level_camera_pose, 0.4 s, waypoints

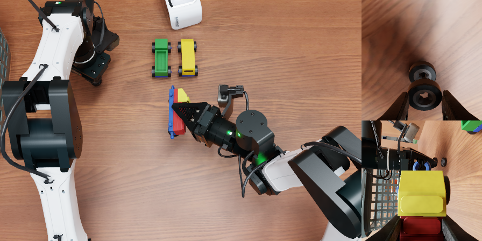R 9 802 303, -84 18 51, 21 98 0, 31. L -199 871 419, -1 100 0, 87 0 -49, 27. Camera 916, 2 94 33, 100 -2 0
R502701326416518551521598500031 L450718355499600500587500451027

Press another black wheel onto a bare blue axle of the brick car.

R502701326416518551521598500000 L478692331513599505576493435024
